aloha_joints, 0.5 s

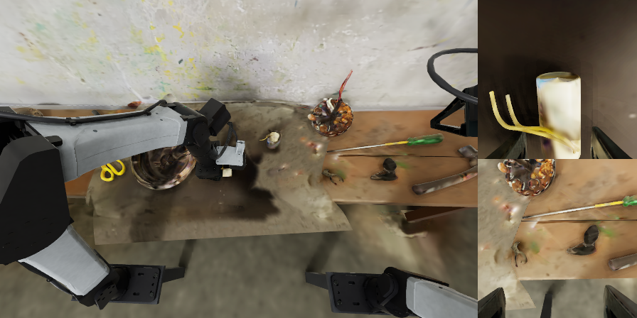R joints -13 77 98 -84 -6 -12, 272 -354 299, 46 0 -89, 1 -100 1, 68. L joints -33 112 75 -48 8 53, 299 88 24, 0 -17 -99, -100 -6 1, 46. Camera 58 1 555, 47 4 -88, 3 -100 -2
[-0.581, 1.950, 1.313, -0.843, 0.136, 0.924, 0.47, -0.220, 1.339, 1.702, -1.470, -0.097, -0.212, 0.69]

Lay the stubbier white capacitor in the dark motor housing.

[-0.586, 1.948, 1.299, -0.827, 0.132, 0.917, 0.25, -0.220, 1.339, 1.702, -1.470, -0.097, -0.212, 0.69]
